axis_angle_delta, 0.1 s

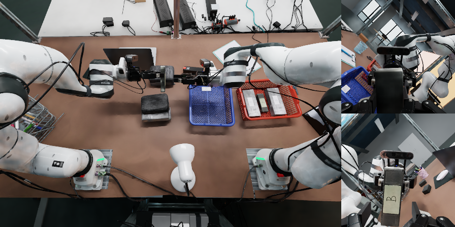R 410 25 270, 2 100 2, 72 0 -70, 70. L 423 89 286, -3 -100 -2, -67 1 74, 42. Camera -11 34 933, 32 2 -95, 0 -100 -2

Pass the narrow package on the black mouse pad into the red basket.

right position: -0.4 0.5 -0.9; rotation: -0.79 0.61 0.11 1.5; gripper: 7.0
left position: 0.9 -0.9 0.8; rotation: -0.46 -0.82 0.33 2.9; gripper: 0.2
